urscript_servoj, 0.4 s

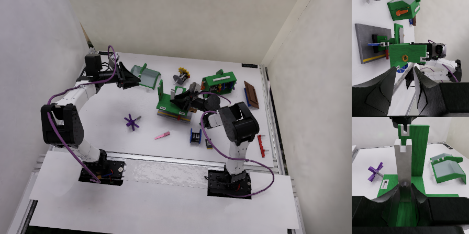R joints 23 113 43 86 -54 13, 339 -1 163, 19 97 16, 98 -19 0, 18. L joints 4 91 64 -8 61 -44, 378 177 228, 47 -83 -28, -8 -36 93, 33. Camera -161 -50 922, 47 3 -88, 10 -99 2
servoj([0.4043, 1.9763, 0.7525, 1.5068, -0.9402, 0.2251]) # right
rq_move(203) # right
servoj([0.0692, 1.5883, 1.1177, -0.1430, 1.0608, -0.7729]) # left
rq_move(158) # left

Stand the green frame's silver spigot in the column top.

servoj([0.4010, 1.9717, 0.7464, 1.5080, -0.9398, 0.2275]) # right
rq_move(158) # right
rq_move(156) # left
